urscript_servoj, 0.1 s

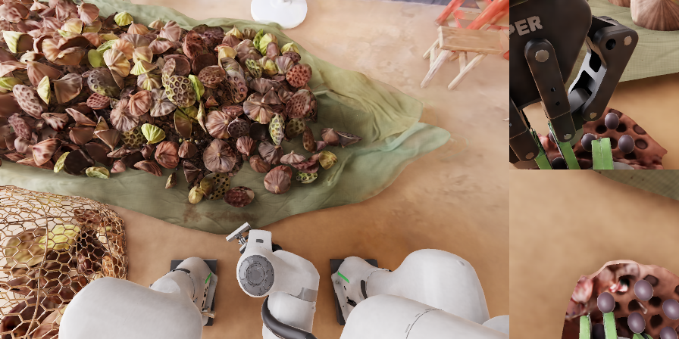R joints 82 3 -4 -159 7 159 32, 73 56 50, -5 -5 -100, 66 -75 0, 11. L joints -17 -78 -121 -146 -32 118 -108, 77 23 48, 88 29 -38, 31 -95 0, 0. Camera 172 76 779, 32 0 -95, 0 -100 0
servoj([1.4368, 0.0550, -0.0679, -2.7749, 0.1163, 2.7750, 0.5640]) # right
rq_move(223) # right
servoj([-0.3035, -1.3684, -2.1042, -2.5428, -0.5551, 2.0656, -1.8807]) # left
rq_move(255) # left

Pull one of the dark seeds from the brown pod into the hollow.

servoj([1.4382, 0.0418, -0.0680, -2.7768, 0.1111, 2.7642, 0.5704]) # right
rq_move(255) # right
servoj([-0.2861, -1.3689, -2.1268, -2.5359, -0.5785, 2.0873, -1.8858]) # left
rq_move(254) # left
